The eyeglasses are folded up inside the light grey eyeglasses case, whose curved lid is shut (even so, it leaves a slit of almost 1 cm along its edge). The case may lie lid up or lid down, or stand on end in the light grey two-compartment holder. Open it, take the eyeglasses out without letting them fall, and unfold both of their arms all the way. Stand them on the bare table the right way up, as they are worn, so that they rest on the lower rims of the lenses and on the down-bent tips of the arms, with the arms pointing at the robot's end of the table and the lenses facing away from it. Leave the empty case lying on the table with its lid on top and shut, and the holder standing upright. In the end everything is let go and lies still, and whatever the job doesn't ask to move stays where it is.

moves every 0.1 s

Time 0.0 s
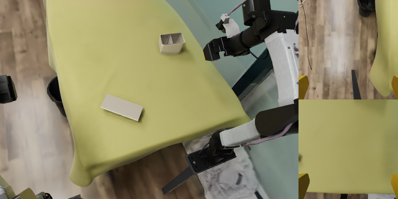C555 R584623391479589541592504540094 L422624322484591539592499540094

R489509496498496499500
R478519491496492498500
R469525488495489498500
R477516490498492498500
R477514490498493498500
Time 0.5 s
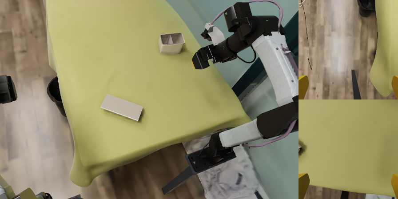C555 R575632388477592531586505551094 L422624322484591539592499540094

R475515490499492498500
R470520487497491498500
R478515490498494498500
R477515490498494498500
R474519491498492497500
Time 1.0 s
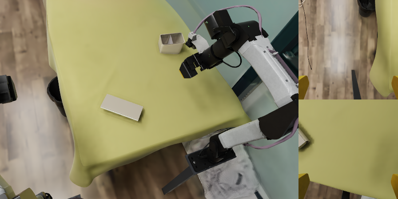C555 R565639383476594524578504562094 L422624322484591539592499540094

R469524488496490496500
R477520492497493496500
R477519492497493496500
R474520491497492496500
R468525489497490496500
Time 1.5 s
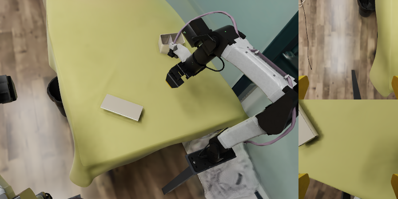C555 R553648378478596515569504573094 L422624322484591539592499540094

R476520492497493496500
R477520491497493496500
R474521491498492496500
R469525488497490495500
R477521490498493495500
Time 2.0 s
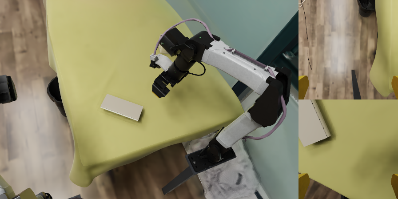C555 R543657374482598508559504581094 L422624322484591539592499540094

R477520491498493496500
R474521491499491496500
R468525489498489495500
R475519492499491496500
R474516494500491497500
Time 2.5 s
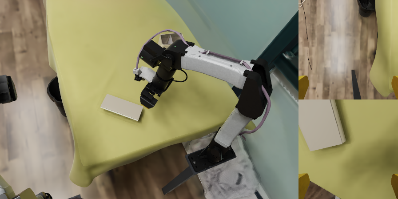C555 R533669368490600500548505587094 L422624322484591539592499540094

R469515495501490498500
R464518494501488497500
R468512496501490498500
R472509499502491499500
R475507501503492501500
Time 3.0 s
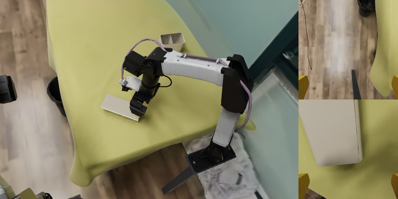C555 R525678364498600496538504592094 L422624322484591539592499540094

R477508501503492501500
R479507501502492500500
R480504502502493501500
R481501502502494502500
R483500502502495502500
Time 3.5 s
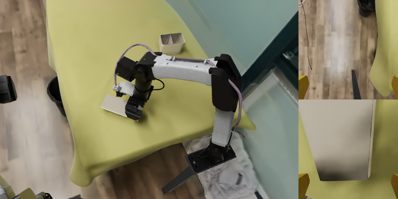C555 R521683363501600495531504595094 L422624322484591539592499540094

R482500502503495502500
R483500502503495502500
R483501502502495502500
R484499503502496502500
R486497504502497503500
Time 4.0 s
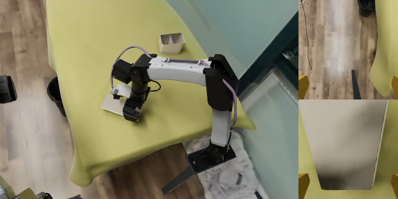C555 R520685362503600495528504596094 L422624322484591539592499540094

R487495504503498503500
R487494504503498503500
R488494503503498503500
R488494503502498503500
R491495503502498503500
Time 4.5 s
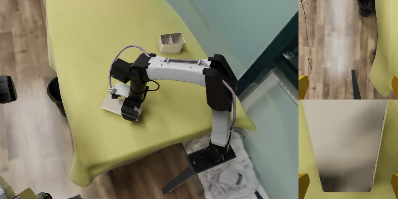C555 R517684363501600497527503596094 L422624322484591539592499540094

R494498502
R498500501
hold
hold
hold
R501507501498501500500
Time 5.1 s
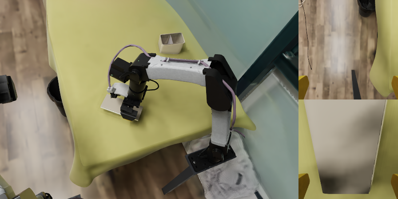C555 R516684363500600498526502597094 L422624322484591539592499540094

R503514501496502500500
R505514501496503500500
R507516498496502499500
R509518496496502498500
R512521495495502497500
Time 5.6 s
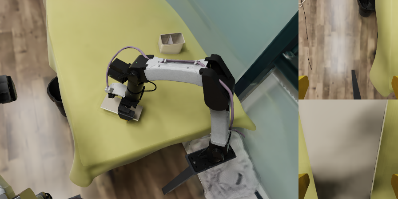C555 R513687364497600499526502597094 L422624322484591539592499540094

R514520494495502496500
R513518494495502497500
R512517494496502497500
R512518494496502497500
R513519494495502497500
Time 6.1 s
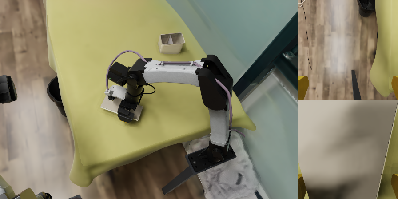C555 R514691364497600499526502597094 L422624322484591539592499540094

R514517494495502497500
R514514494495502497500
R513511494495502497500
R512510494496502497500
R512509494496502497500
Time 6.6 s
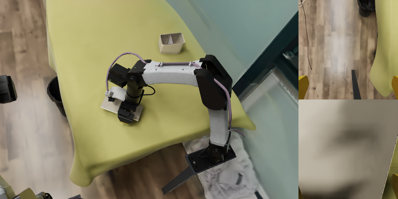C555 R514693364498600499526502597094 L422624322484591539592499540094

R512509494496502497500
R510507496496502498500
R506504498497502499500
R503502499
R503501499
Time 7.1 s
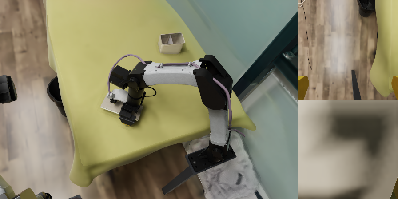C555 R516694363499600496526504596094 L422624322484591539592499540094

R503501499
R502497499
R502493499
R502494500
R500494500
R500494501
R500494501
R500494501
R500494500
R500494501
R500494501
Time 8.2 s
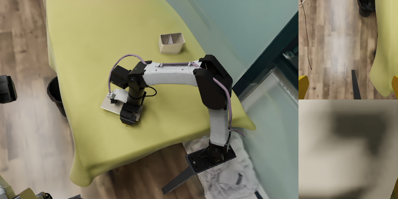C555 R517694363500600495527505596094 L422624322484591539592499540094

R499494501
R497494501
R497495501
R496495502
R496495502
R496495502501500502495
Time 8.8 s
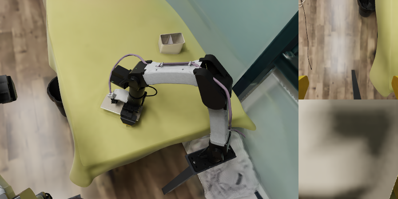C555 R517694363501600494527505596094 L422624322484591539592499540094

R496495502501499502495
R496495502501499502491
R497496502501499501491
R498497501501499501491
R499498501501500501491
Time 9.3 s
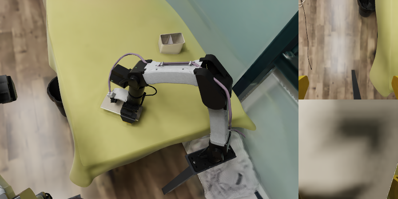C555 R517693363500600494528506596078 L422624322484591539592499540094

R500498500501500500491
R501499500501500499491
R501499500501499500491
R500499501501499500495
R501499500501500500495
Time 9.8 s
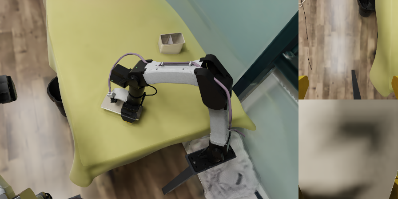C555 R517693363499600494528506596074 L422624322484591539592499540094

R501499500501500500495
R501499500500500500506
hold
R501502499
R501502500
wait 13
R497495504501497506500 L508504510504499495500
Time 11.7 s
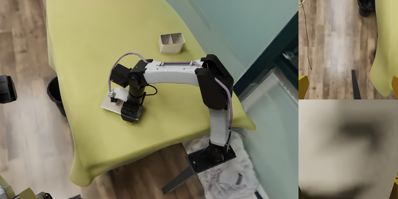C555 R516693363498600495527506596074 L422624322484591539592499540094

R494489509502495513500 L516508520508497490500
R491484513503493518500 L524512528510497484500
R489481514504491522500 L529512530511496481500
R487482511504489522500 L530510531511496479500
R488485508503487522500 L531511531510496478500
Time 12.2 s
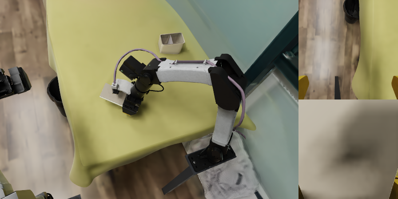C555 R512688371473596503519502598074 L428628333496587550588479542094

R487486507504486521500 L531511532509497477500
R487486507505486521500 L531513532508497475500
R485484506506485521500 L531514532506498475500
R485483506507485521500 L532514531505498474500
R485483506509485520500 L532514531504499474500
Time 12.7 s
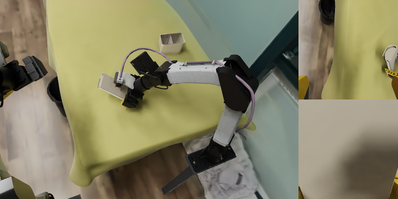C555 R507684378448585508507495600074 L436631346514579559579455542094

R485483506510485520500 L532513530503500474500
R485483506510485519500 L532513530502501474500
R485483506511485518500 L533513529501501474500
R485482507512486518500 L533513528500501473500
R485484506513486517500 L533513527499502473500
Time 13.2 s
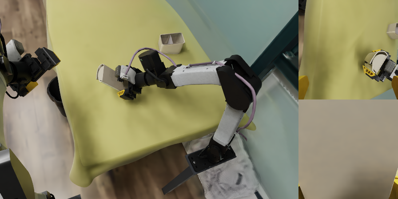C555 R499676386424563516497473596074 L446636360536568564561431539094

R486487505513486515500 L533513526497503473500
R486491505514486514500 L533513526496504473500
R486497505514486513500 L534512525495505474500
R487504505513487511500 L534510525495505474500
R488506505513488509500 L534507525495505475500
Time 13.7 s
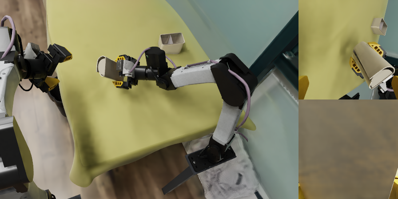C555 R493666393409537519496447584074 L456643372556557560540418540094

R488504506514488509500 L533504525495506475500
R487501506516489509500 L534502525495507476500
R486499508517489509500 L533498525495507476500
R488501504511491506500 L525493517497506483500
R487497506511492506500 L524492514497506484500
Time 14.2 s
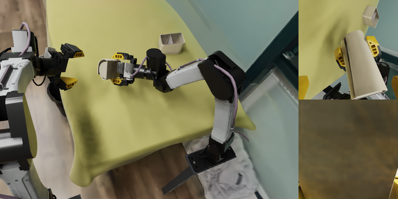C555 R490665397404523517496430572074 L465649380571546553522414546094

R486491508512493507500 L522491515498506485500
R486490509513493507500 L523493515498506486500
R490495506509495505500 L519495510498505489500
R491499505507495504500 L516494508498505490500
R490501505507495504500 L515492508499505491500
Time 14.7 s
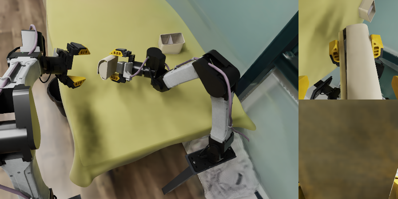C555 R487661399402513515499420560074 L470650384579539548512414549094

R490501506507496504500 L515493509499505492500
R491502506506496503500 L515494508499505492500
R491501505505496503500 L514493508500504493500
R492500505506496503500 L513493507500504493500
R492500505506496503500 L513494507500504493500
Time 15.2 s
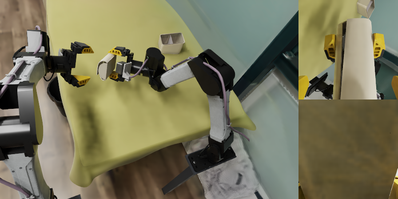C555 R485660401401507514501415553074 L473650387582535545507415552094

R493502504504497502500 L511494506500504494500
R493502504502497502500 L509494504500504495500
R494502503501497501500 L507492503501504497500
R494502502 L506492503502503497500
R495503502 L506492502502503498500
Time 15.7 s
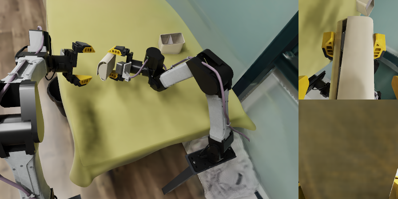C555 R485660401401505513502413550074 L475650388584532544505415553094

R494503502 L506493502502503498500
R496503502 L505495502502503498500
R498502501 L503497500
hold
hold
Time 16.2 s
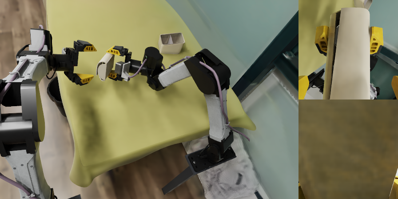C555 R484661402401505511501413550074 L476649388586530542505414551094

hold
hold
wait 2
L505502500501499500500
L509504499503499500500
L513508497
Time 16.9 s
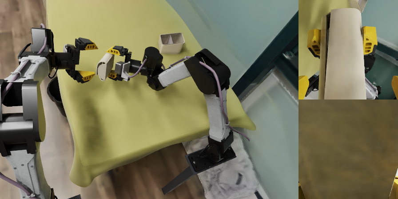C555 R483661402401505511501413550074 L478648390586527543505411545094

L514512493496498499500
L512509496497498500500
L511508499497497500500
L510507501497497501500
L510510501495496501500
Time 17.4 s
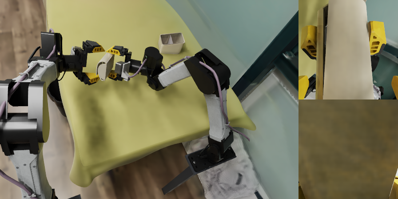C555 R484661402401505511501414550074 L484649390587526542505410544094

L509511502495496501500
L507513502495496501500
L505515502495496501500
L504516502495496501500
R499500498 L506517502495497501500
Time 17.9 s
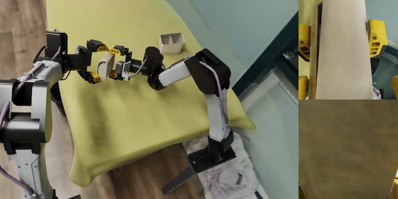C555 R484661403401505511502413550074 L487649392586526543505410544094

R498500498 L507517502495497501500
R499500498 L507516502495497501500
L502513501496497501500
L498512501496496501500
L497511501497496501500
